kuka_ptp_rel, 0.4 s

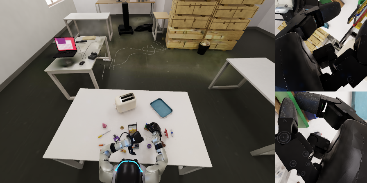R joints -28 -34 24 12 9 48 -7, 398 -142 57, 26 65 -71, 92 -38 -1, 5, tips 7 81 126, 5 93 124, -40 44 61. L joints -38 24 -46 -27 53 1 -48, 249 -34 118, 22 7 -97, -26 96 1, 38, tips -4 -62 132, -4 -107 134, -41 -42 56. Camera -64 -54 1088, 67 3 -74, 4 -100 0

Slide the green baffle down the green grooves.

R: PTP_REL {A1 -0.02, A2 0.04, A3 -0.02, A4 -0.08, A5 -0.01, A6 -0.01, A7 -0.33}
R: GRIP(0.0)
L: PTP_REL {A1 1.98, A2 1.80, A3 1.33, A4 -1.65, A5 -1.34, A6 -0.95, A7 1.81}
L: GRIP(50.5)
L: SET_thumb({thumb_x -0.2, thumb_y 1.0, thumb_z 0.1})
